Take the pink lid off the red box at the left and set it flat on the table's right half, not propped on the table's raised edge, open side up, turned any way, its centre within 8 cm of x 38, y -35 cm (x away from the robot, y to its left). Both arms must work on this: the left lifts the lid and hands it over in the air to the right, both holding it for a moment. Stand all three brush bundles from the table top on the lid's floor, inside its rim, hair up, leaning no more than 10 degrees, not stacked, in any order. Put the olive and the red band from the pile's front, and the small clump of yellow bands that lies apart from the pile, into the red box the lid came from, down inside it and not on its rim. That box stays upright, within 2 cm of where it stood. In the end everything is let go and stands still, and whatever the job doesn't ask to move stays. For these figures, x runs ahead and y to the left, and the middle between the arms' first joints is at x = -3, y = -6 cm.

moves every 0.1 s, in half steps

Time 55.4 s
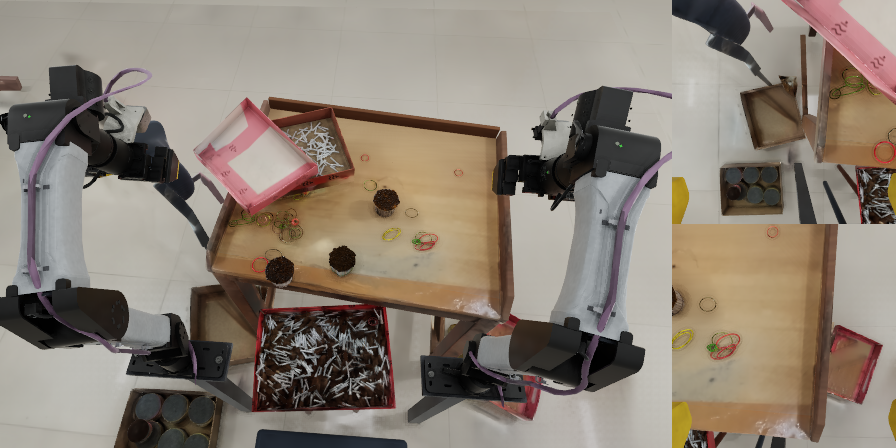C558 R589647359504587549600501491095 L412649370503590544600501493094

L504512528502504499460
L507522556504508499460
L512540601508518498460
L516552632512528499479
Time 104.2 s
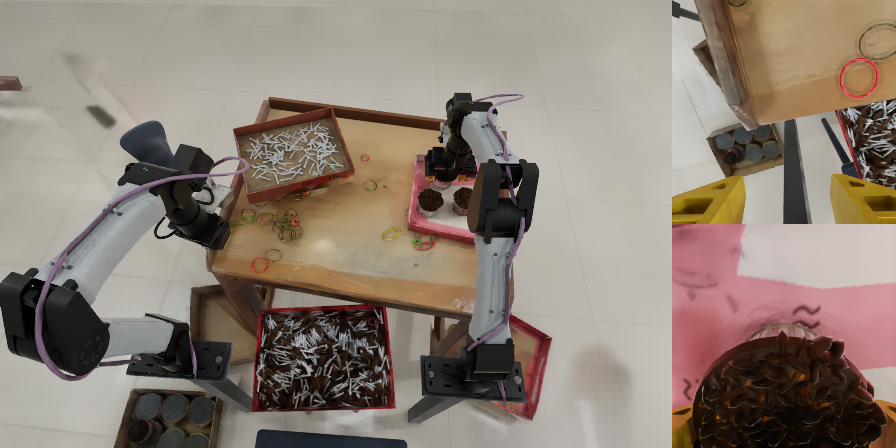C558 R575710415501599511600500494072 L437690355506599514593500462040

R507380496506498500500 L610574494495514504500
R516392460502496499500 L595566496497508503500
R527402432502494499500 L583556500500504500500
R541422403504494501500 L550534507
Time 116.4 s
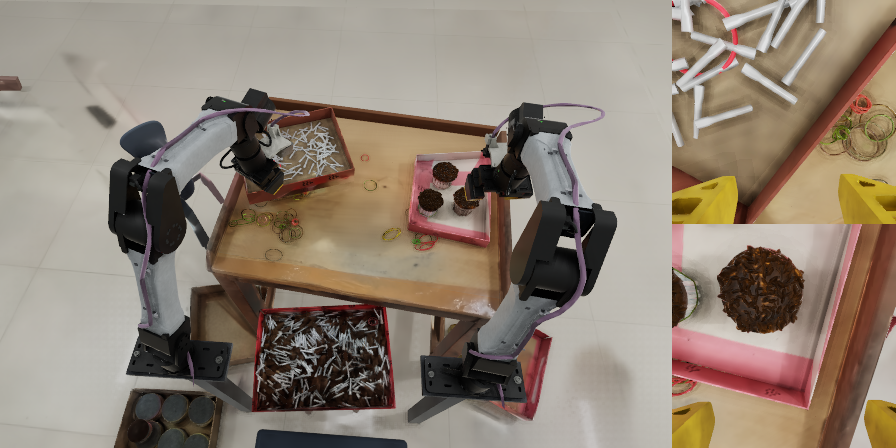C558 R590689383499598519600500502072 L460693396511599511579498438047

L514482336502540506500
L510498350504536505500
L505510355504532505500
L503532399505524503500
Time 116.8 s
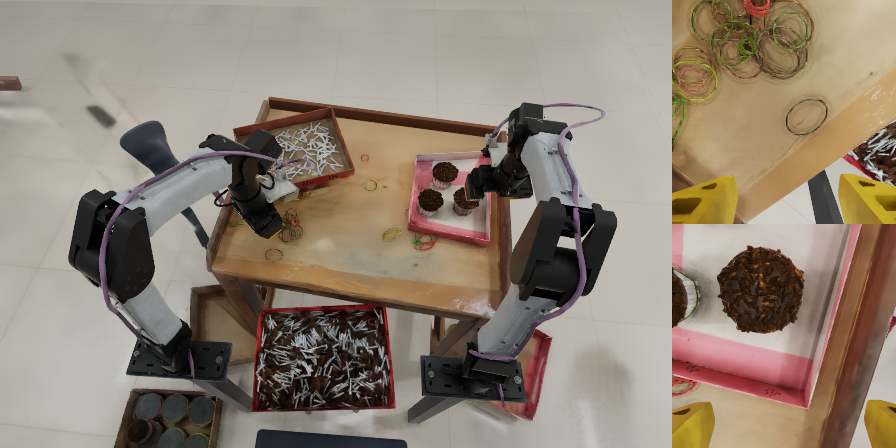C558 R590689383499598519600500502072 L461696365509600503564497423047

L503550443508514500500
L504536486510506497500
L507512504512504497500
L510488514513502496500
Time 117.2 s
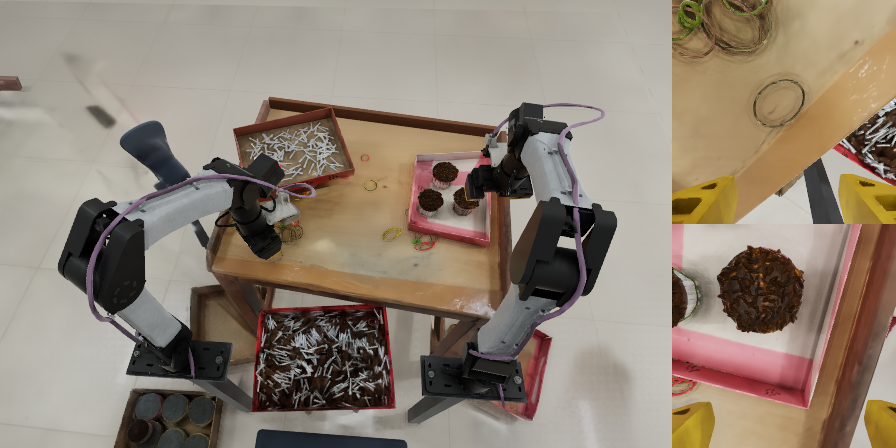C558 R590689383499598519600500502072 L461703360509600503561496421047

L507484510512502499500
L504486505508502500500
L501486502508502500500
L501486502506502500500
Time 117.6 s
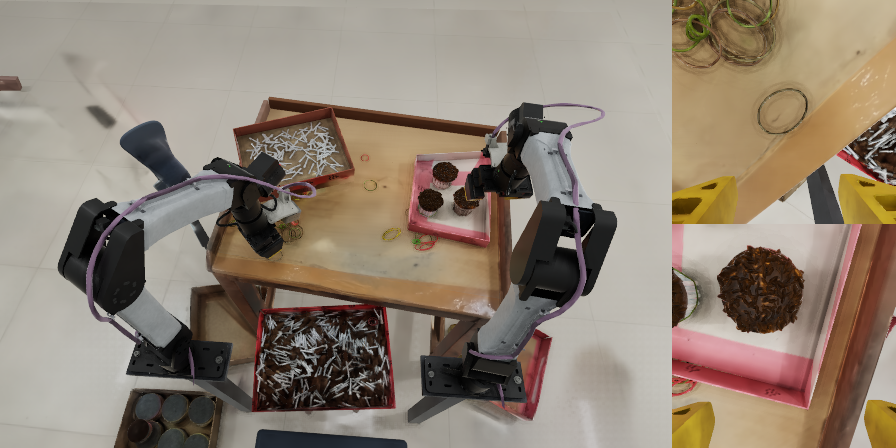C558 R590689383499598519600500502072 L462703361510599504561497421048

L500486500
L500492500
L500496500
hold
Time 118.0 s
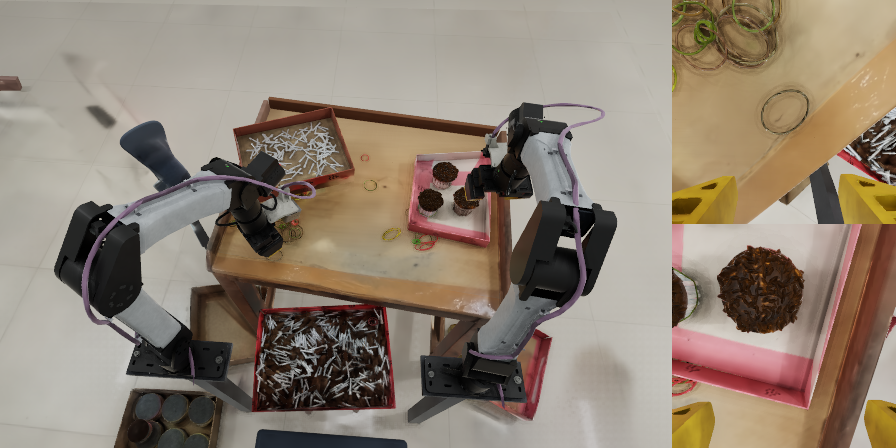C558 R590689383499598519600500502072 L462702361510599507560499420048

hold
L501514502500514500515
L503530503500528500515
L504542505500542500508
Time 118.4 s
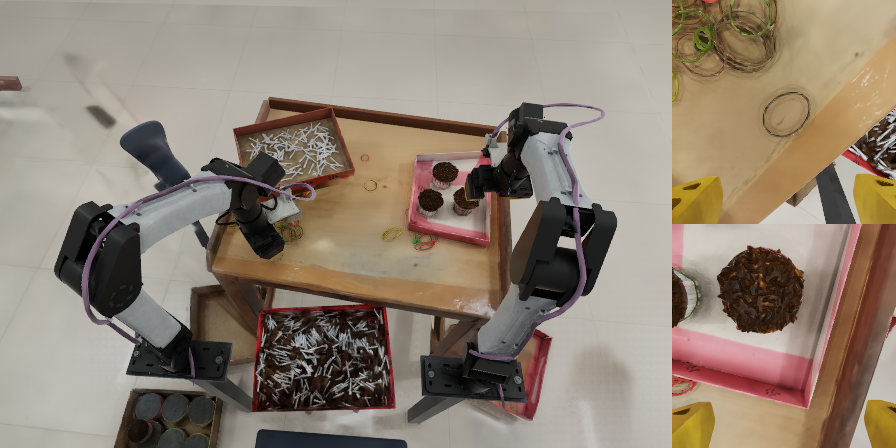C558 R590689383499598519600500502072 L462702361511599508554501416062

L501554504498550501500
L503562503496554501500
L505566503494556500500
L505570503494542500500
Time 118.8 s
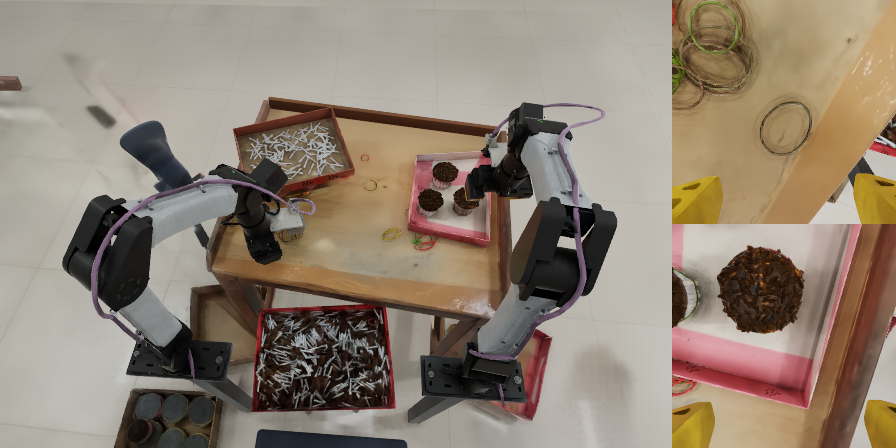C558 R590689383499598519600500502072 L463709362510599505532502405062

L503574503495530497500
L502564501495516497500
L502554499495508495500
L504542501496504495500
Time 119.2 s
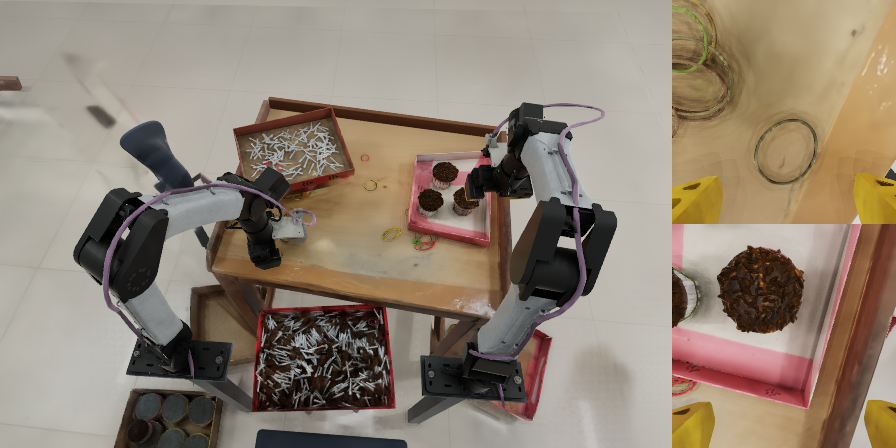C558 R590689383499598519600500502072 L463716362511599504522502403062

L502538499495502495500
L499536498493500498500
L499536496491500498500
L498534492491498498500
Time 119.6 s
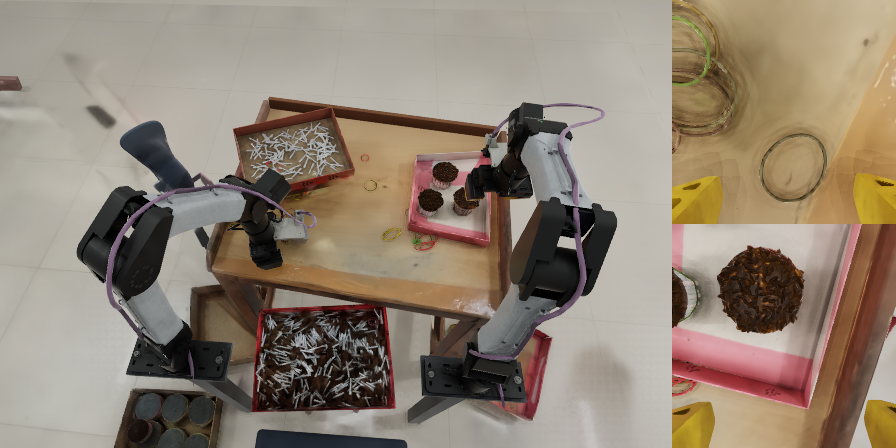C558 R590689383499598519600500502072 L464718363511599506521503402062

L495534491491498498500
L495530489491498498500
L495526491491498498500
L495524491491498498500
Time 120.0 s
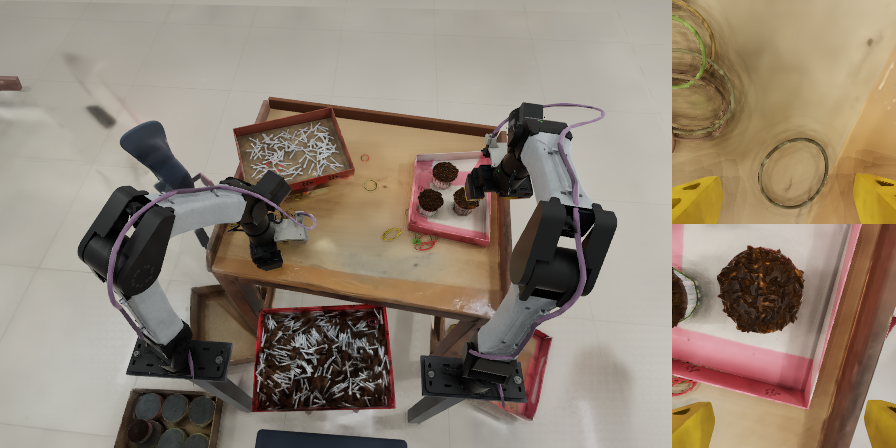C558 R590689383499598519600500502072 L464719363512599506521503402062

L495524491491498498500
L495524489489498499500
L495520491492498500500
L498512494
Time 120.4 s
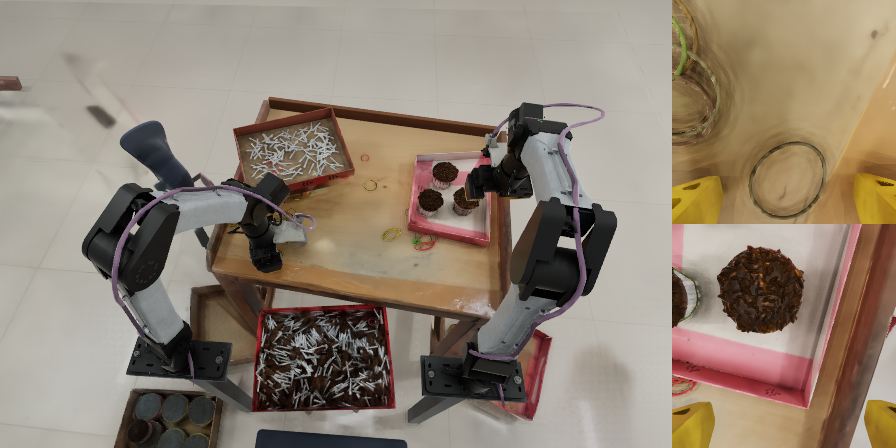C558 R590689383499598519600500502072 L463721362512599503522500403062

L501504498
L501504498
L501504498
L499504498
L499504498
L501504498
L499504498
L499504498
L499504498
L499504498
L499504498498502501460
L499504498498502501460
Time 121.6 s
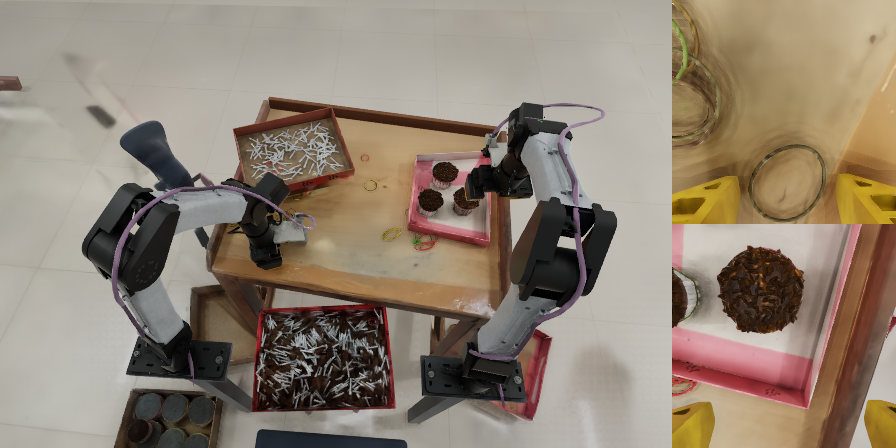C558 R590689383499598519600500502072 L464721362513599503522500403034

L497498497498500501464
L495492495499500502485
L494492493499500502492
L492492494499500502495
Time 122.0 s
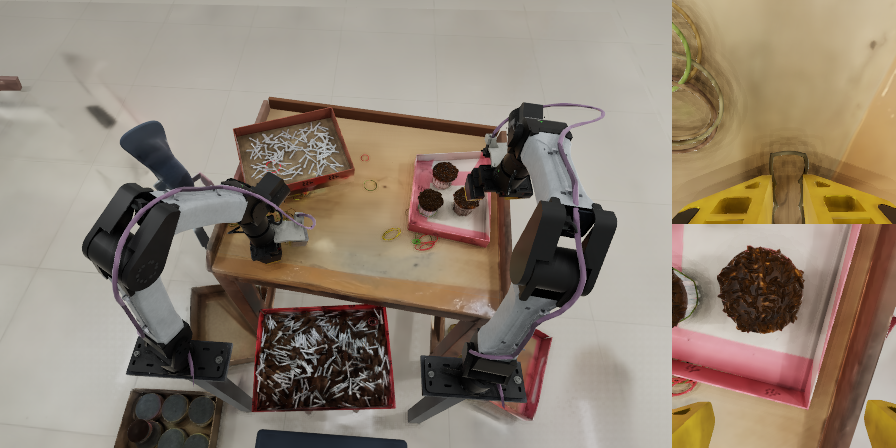C558 R590689383499598519600500502072 L464721363514599503522500402014

L492492494499500502495
L492492494
L492466494499500502504
L492440494
L497392503501498502490
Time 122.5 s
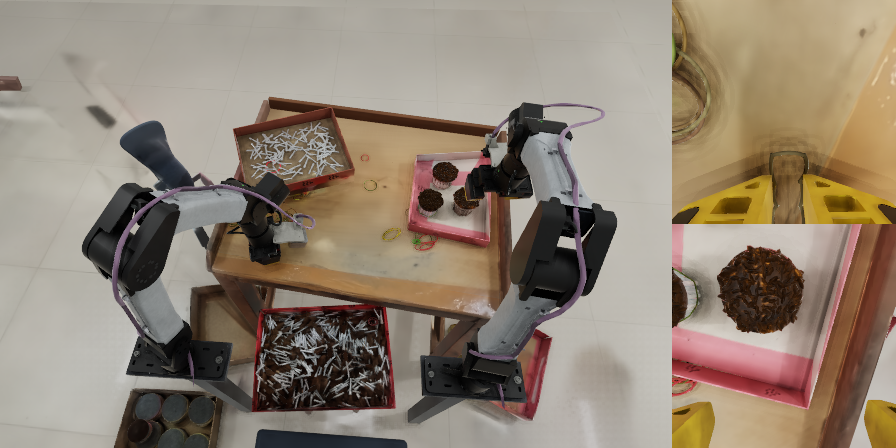C558 R590689383499598519600500502072 L463721361512599501522498403014

L503346518505494496490
L512320551512484490504
L510322564511472489500
L507352583507462488500
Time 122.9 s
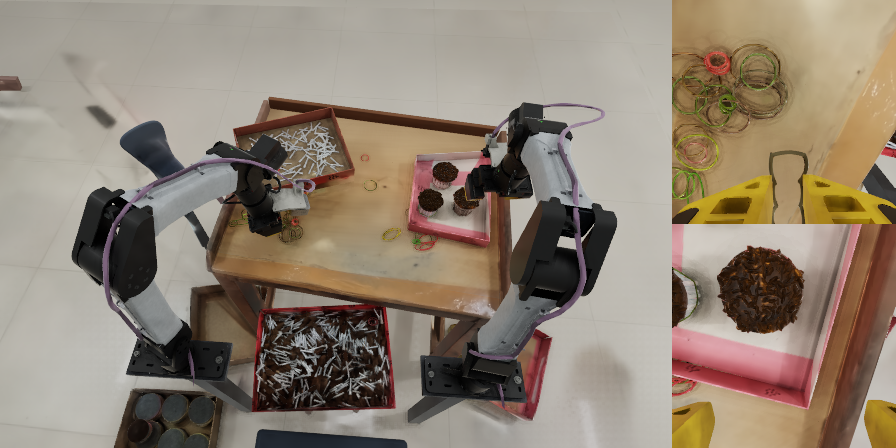C558 R590689383499598519600500502072 L467696371518598508529502404013

L508380595504454486500
L513414613502450485500
L518432622503448482500
L522436631505448482500
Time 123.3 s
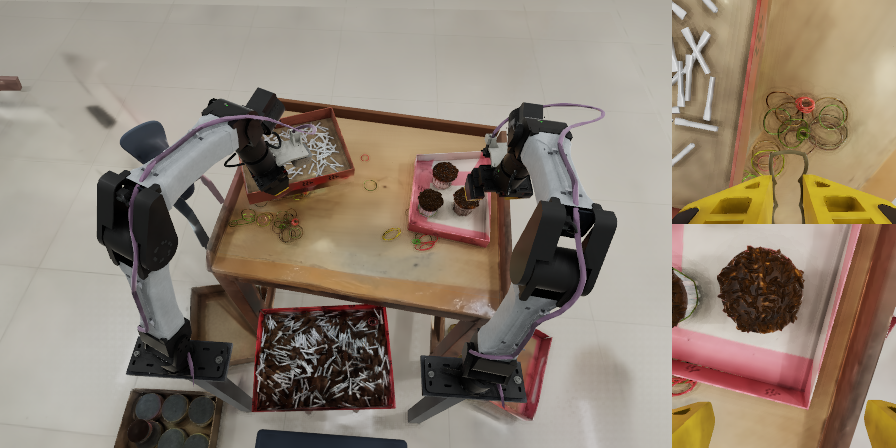C558 R590689383499598519600500502072 L470685388522596514547502412013

L524434637509450481500
L523456633510454483500
L518482622508460485500
L509528585504470491500
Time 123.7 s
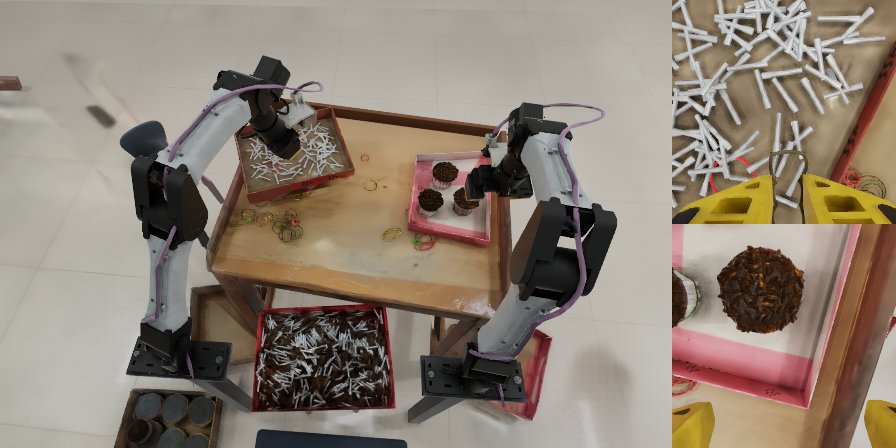C558 R590689383499598519600500502072 L475682413527593525567501425013

L504560557502480493500
L500562529503486495500
L501552527509492495500
L504518528513494494500
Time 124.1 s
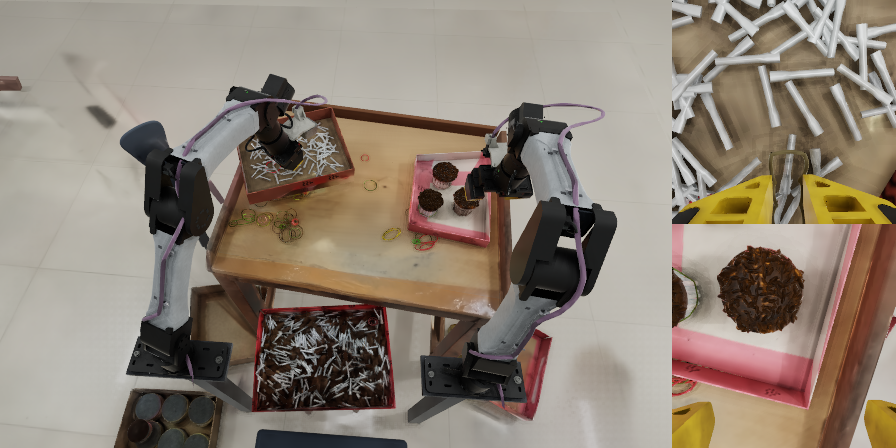C558 R590689383499598519600500502072 L475696414525595521570497429013

L504488530515494494500
L505468532517494493500
L501468527515496496500
L500468521512496497500
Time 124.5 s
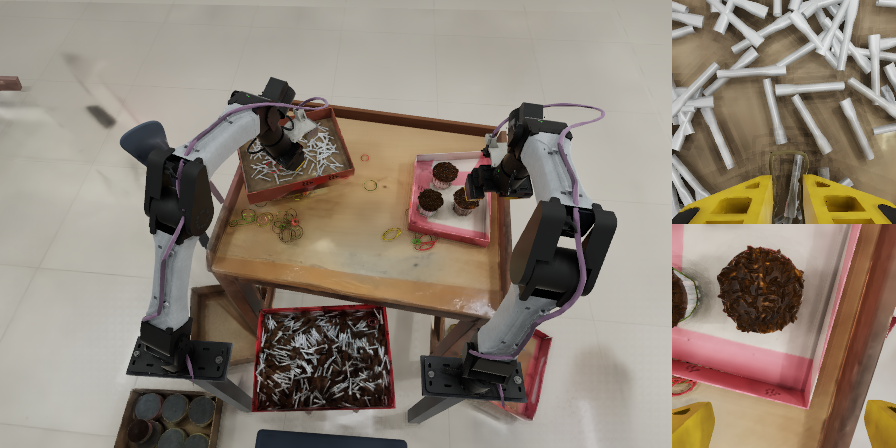C558 R590689383499598519600500502072 L476698416526594523571498429013

L497470518510496497500
L498472515510496497500
L498472515510496497500
L499472513508498498500
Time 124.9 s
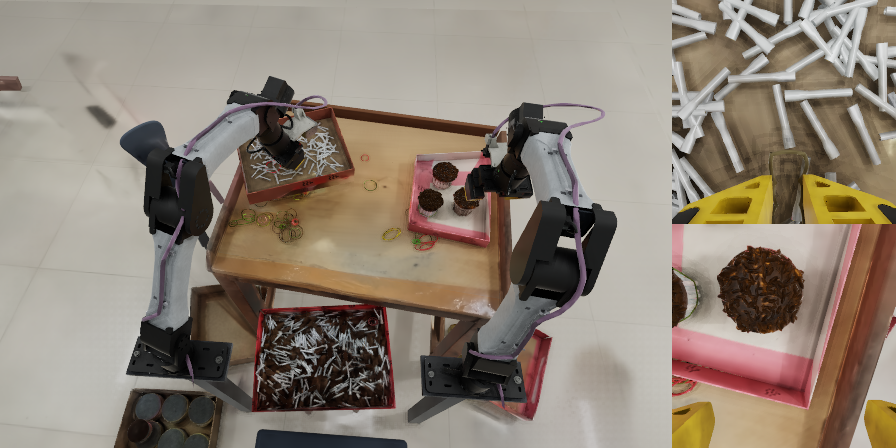C558 R590689383499598519600500502072 L475698417527593525572498430013

L500474508506498500500
L499478504
L496490499
L496496495
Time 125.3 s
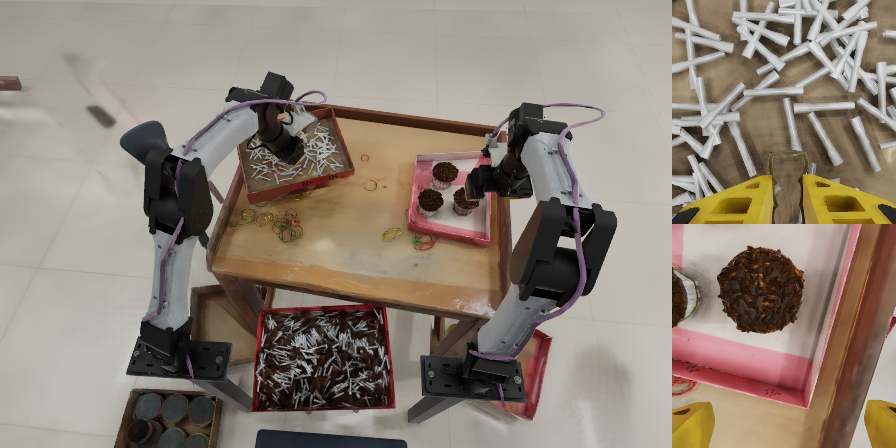C558 R590689383499598519600500502072 L476695419527592528572500431013

L498496492
L498496492
L498496494
L500498494
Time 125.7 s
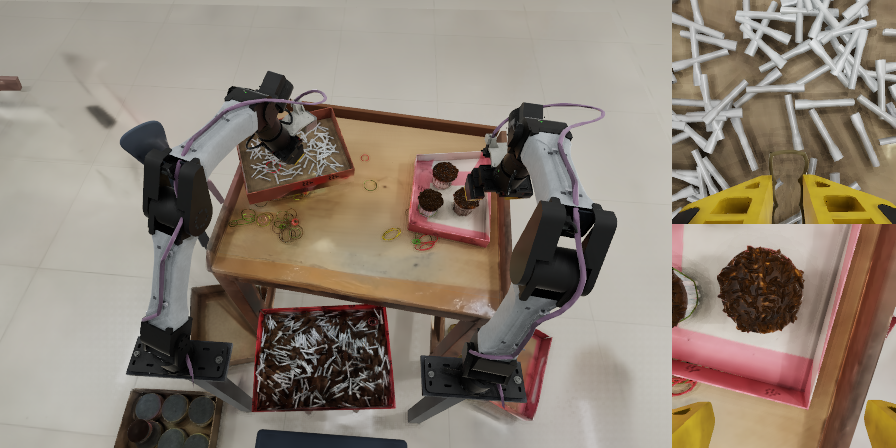C558 R590689383499598519600500502072 L475694419527592528572500431013

L501502496
L501504498
L501504498
hold
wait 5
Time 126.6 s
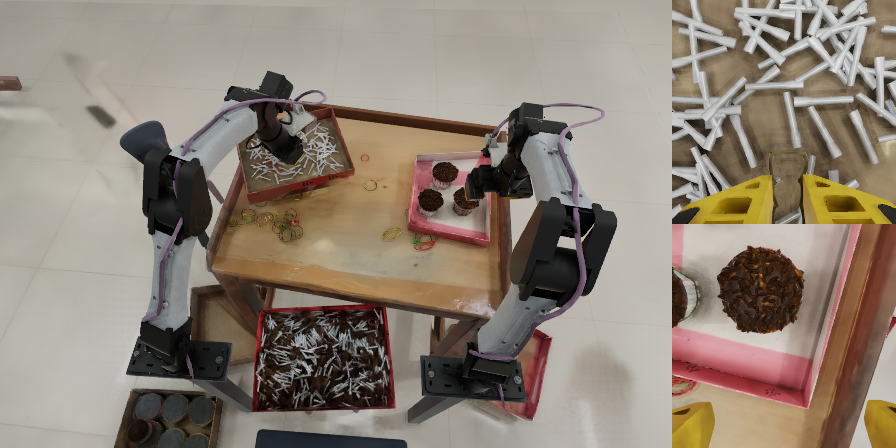C558 R590689383499598519600500502072 L475694418526592528572500431013

L500502500500500500535
L500502500500500500535
L501500502501500498523
hold
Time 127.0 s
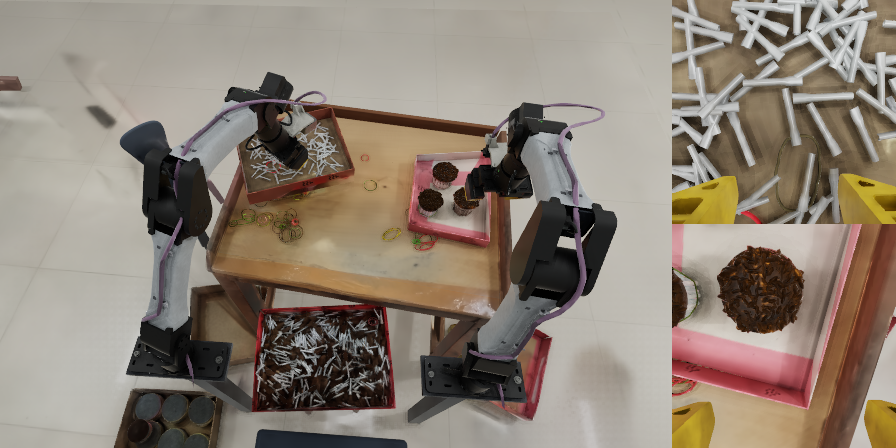C558 R590689383499598519600500502072 L475695418526593527572500431047

hold
L504494505
L509468502
L512442497502502499500
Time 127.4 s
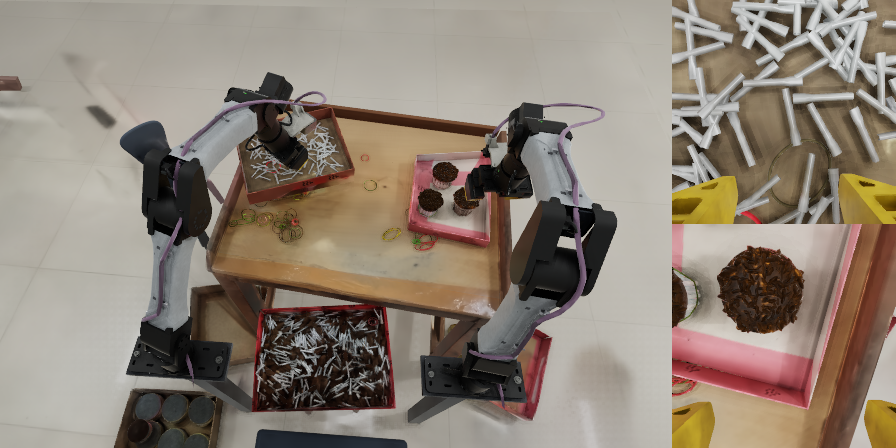C558 R590689383499598519600500502072 L475694418526592528573500431047

L538434473500504500500
L561442452498506501500
L594486413491512505500
L612510396488514508500
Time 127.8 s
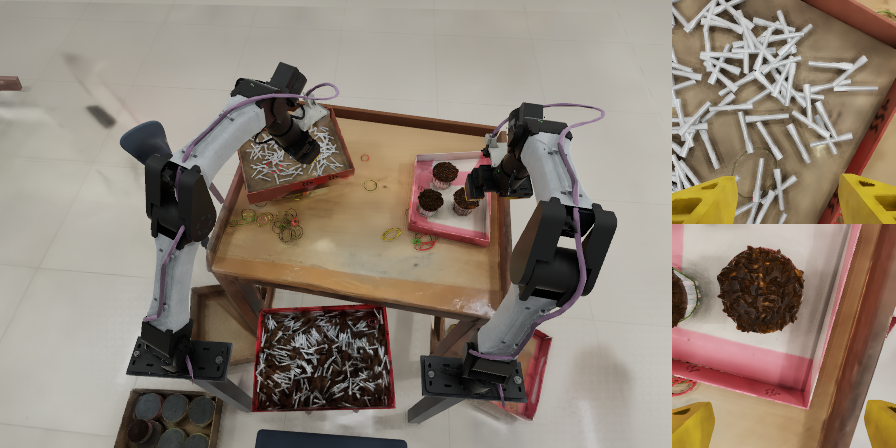C558 R590689383499598519600500502072 L486685412529591528569500428047

L616520395490514509500
L611526398492512508500
L605526402493510510500
L605526406494510510500
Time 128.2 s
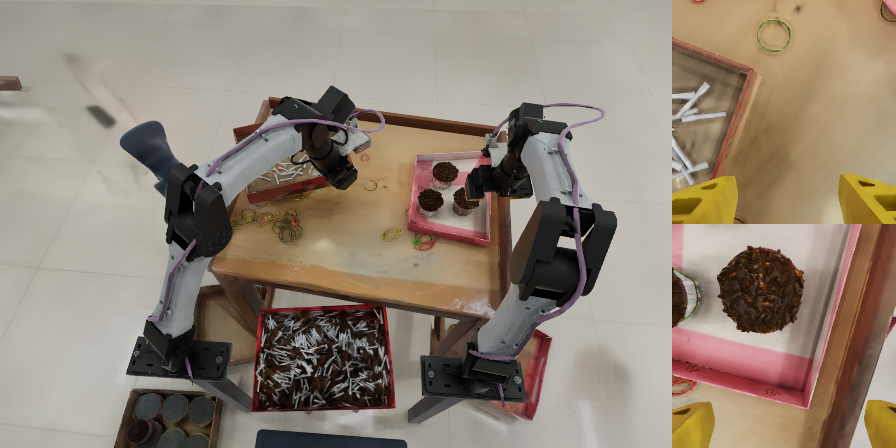C558 R590689383499598519600500502072 L507686394531592522560499420047

L608528410494508510500
L611536413493508510500
L606560420491506513500
L596584421490504517500
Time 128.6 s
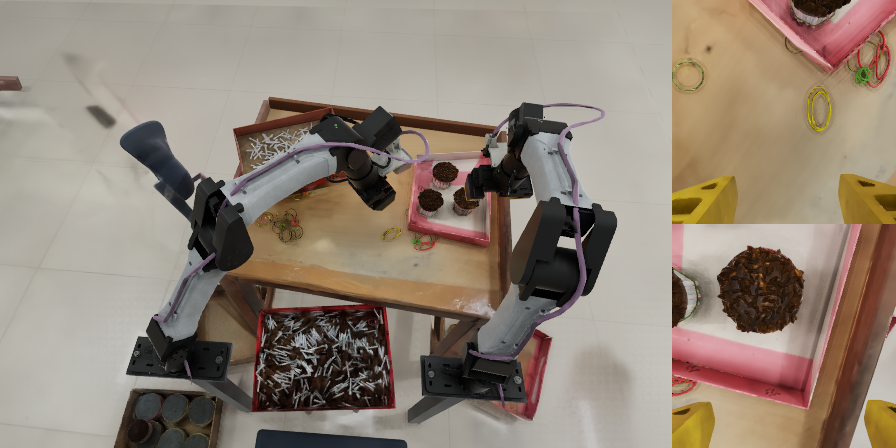C558 R590689383499598519600500502072 L527684380535592520553499415047

L559608444491500519500
L529618469492498517500
L504594493496494514500
L499570511498494509500
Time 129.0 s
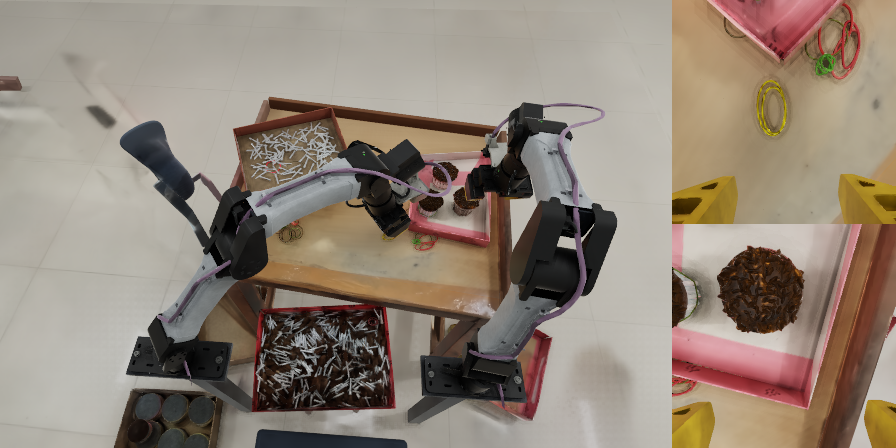C558 R590689383499598519600500502072 L533695371530594516551498414048

L502542516502494506500
L502536514502496506500
L496538509500496506500
L496538509498498509500
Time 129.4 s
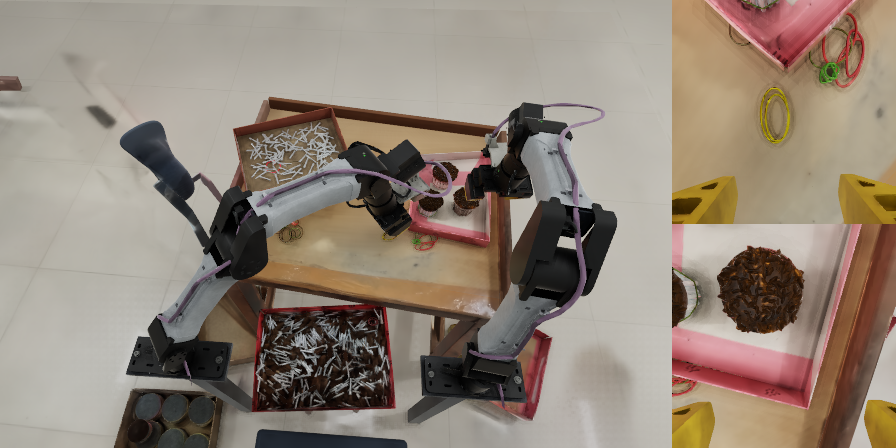C558 R590689383499598519600500502072 L534696372531594518552499415048

L495538505498498509500
L495532505498498507500
L497516503
hold
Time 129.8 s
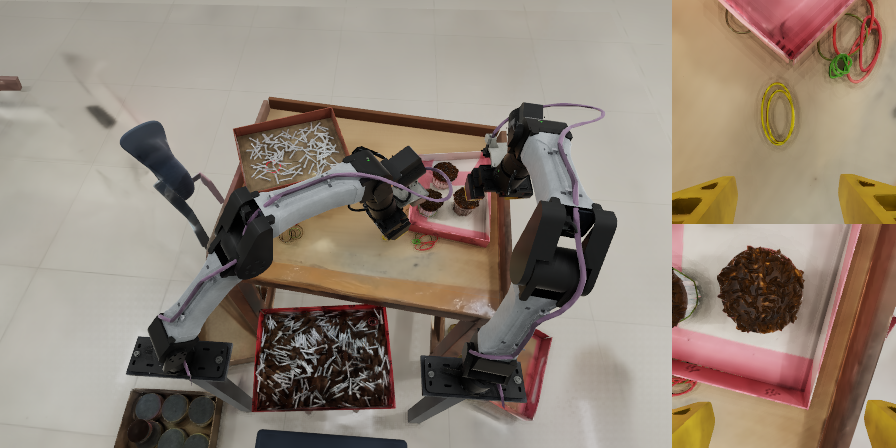C558 R590689383499598519600500502072 L534701373527595517553500415048

hold
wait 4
L506518507500500500508
L512540513500500500508
L516564518
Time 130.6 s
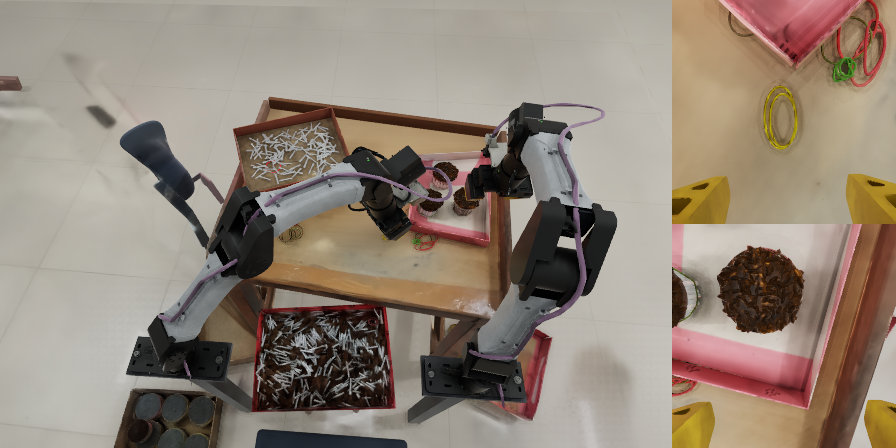C558 R590689383499598519600500502072 L534702374527595517553500416055

L519584522
L515584517
L513578509
L509558504
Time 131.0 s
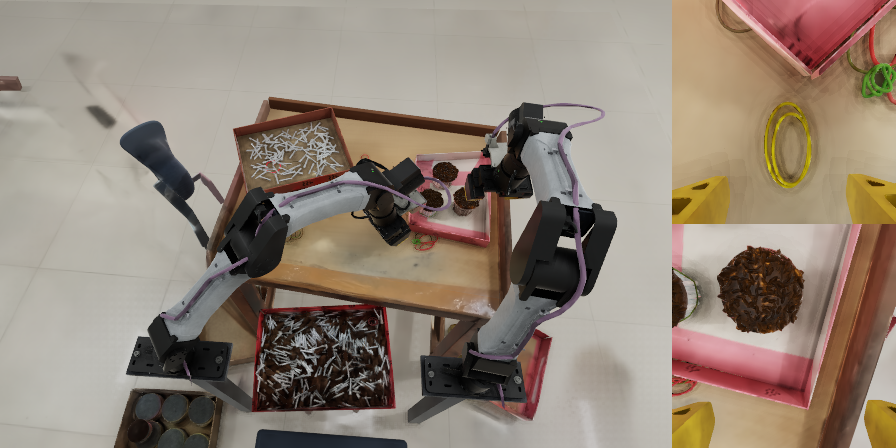C558 R590689383499598519600500502072 L535714376526595517554500416055

L509542504
L509532504
L507530502
L504532499
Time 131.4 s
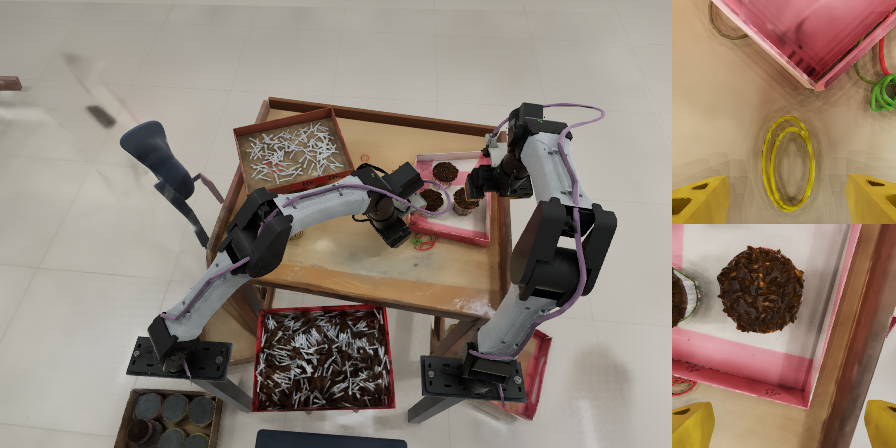C558 R590689383499598519600500502072 L537717377528594518554500416055

L501532498
L499532498
L499530496
L499526496
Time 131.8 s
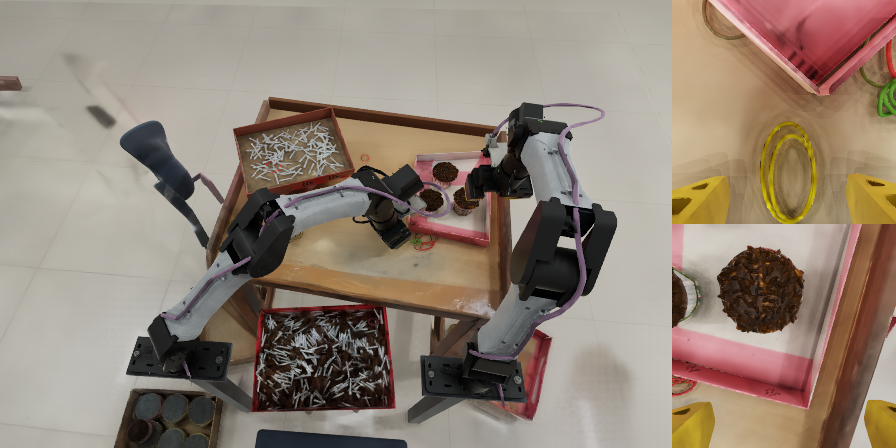C558 R590689383499598519600500502072 L537719377528594518554500416055

L499522496
L499520496
L499518496
L499516496
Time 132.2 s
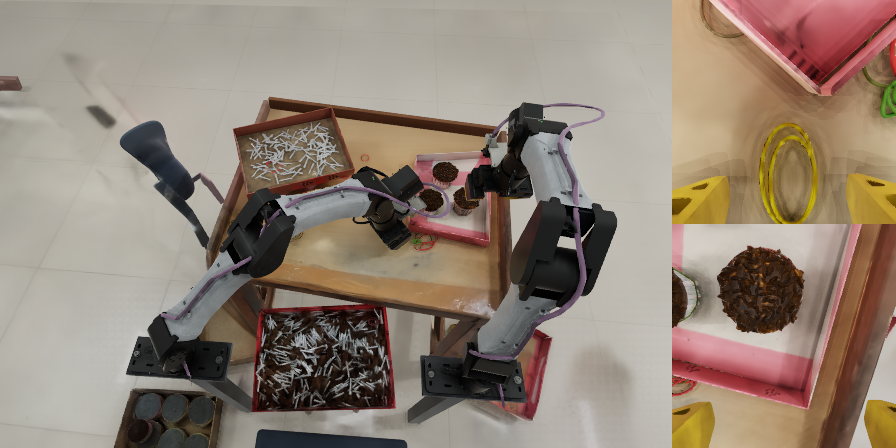C558 R590689383499598519600500502072 L537720377528594518554500416055

L499516496
L497512497
L499506496
L499504496
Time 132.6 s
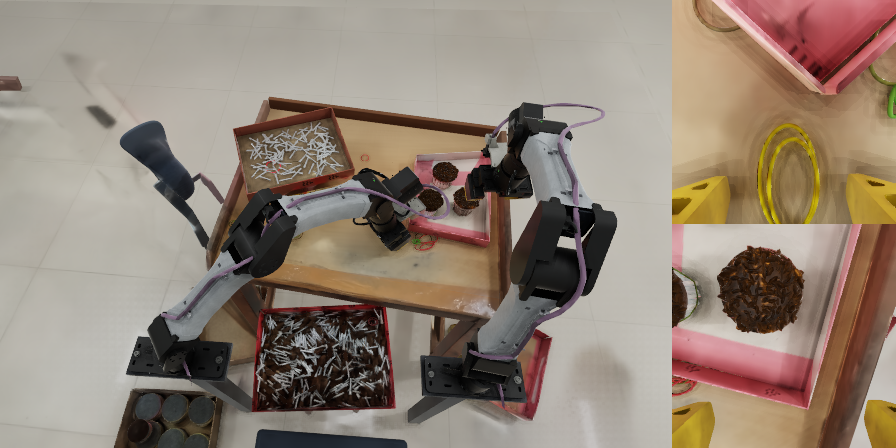C558 R590689383499598519600500502072 L537721377527595518554500416055

L499504496
L499504496
L499504496
L499504496
L499504496
L499504496
L497504497
L497504497
L499504496
L499504496498502501465
L497504497498502501465
